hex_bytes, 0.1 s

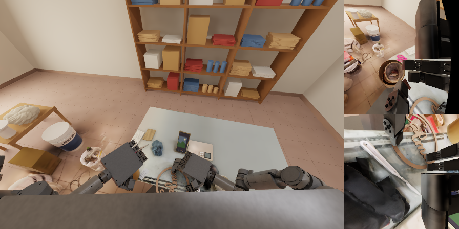R 71 787 193, -14 98 -14, 23 -10 -97, 91, tips -105 -30 155, -156 -124 149, -136 -146 145, -51 -80 43, -34 -101 43. L -219 622 207, -43 89 16, 8 -14 99, 13, tips -108 64 135, -105 82 127, -75 91 131, -47 84 41, -28 103 40. Base. Camera 808, -1 74 68, 100 1 0

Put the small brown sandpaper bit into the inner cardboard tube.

80B8027FF7F880280D73680080080080080080080080080080080080080080080082181380D7FC810808EF6800800800800800800800800800800800800800800800800800800
